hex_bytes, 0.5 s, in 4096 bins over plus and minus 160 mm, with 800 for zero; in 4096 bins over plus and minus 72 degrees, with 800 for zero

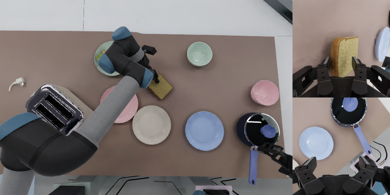R 417 556 -122, 1 100 0, 71 -1 -70, 85. L 47 829 221, 52 71 -48, 52 -71 -48, 44. Camera 875, 1 99 15, 100 -1 0

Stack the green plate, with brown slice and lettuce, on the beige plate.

80080080080080080000080176875E8008008007AD
